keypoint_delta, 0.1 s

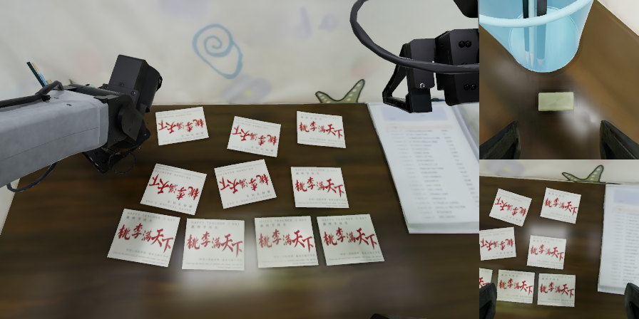R 238 252 245, -7 89 45, 99 1 13, 98. L -222 503 317, -43 82 38, 65 -1 76, 61. Camera 554, 5 87 50, 100 -5 0

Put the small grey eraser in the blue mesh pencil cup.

L498501500495500497502500503
